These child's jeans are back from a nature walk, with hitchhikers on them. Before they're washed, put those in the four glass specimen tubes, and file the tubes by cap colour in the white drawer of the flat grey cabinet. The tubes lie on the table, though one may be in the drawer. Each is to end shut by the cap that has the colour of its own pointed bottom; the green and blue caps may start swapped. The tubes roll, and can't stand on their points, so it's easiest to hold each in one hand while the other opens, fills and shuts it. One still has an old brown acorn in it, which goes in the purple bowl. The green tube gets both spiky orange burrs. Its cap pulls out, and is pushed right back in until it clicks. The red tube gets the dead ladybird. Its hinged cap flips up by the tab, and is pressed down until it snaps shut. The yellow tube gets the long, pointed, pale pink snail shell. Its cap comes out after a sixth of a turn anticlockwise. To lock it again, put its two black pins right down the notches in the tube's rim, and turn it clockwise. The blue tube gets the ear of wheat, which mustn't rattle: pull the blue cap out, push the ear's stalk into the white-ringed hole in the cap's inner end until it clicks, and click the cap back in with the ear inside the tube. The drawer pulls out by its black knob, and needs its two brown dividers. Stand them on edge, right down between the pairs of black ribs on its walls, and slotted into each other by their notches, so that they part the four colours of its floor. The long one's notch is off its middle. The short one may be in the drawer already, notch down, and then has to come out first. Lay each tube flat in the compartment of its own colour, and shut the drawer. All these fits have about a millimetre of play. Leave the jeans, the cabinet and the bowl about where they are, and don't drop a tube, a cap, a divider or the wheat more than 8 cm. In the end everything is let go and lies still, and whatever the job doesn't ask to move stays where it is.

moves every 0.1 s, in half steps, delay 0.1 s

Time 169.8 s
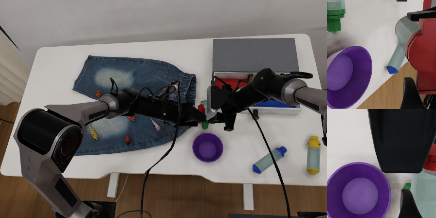C564 R513684326442582502505502600035 L505676319581559495559419499037

L498508502
hold
hold
hold
hold
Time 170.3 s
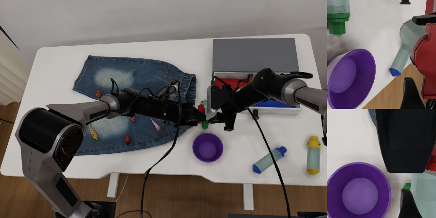C564 R513684326442582502505502600035 L505677320580559495559419499037

L500500498498500500495
L500500500498500500495
L500500500498500500492
L500500500498500500492
L500498500500500500492
L500498500500500500492
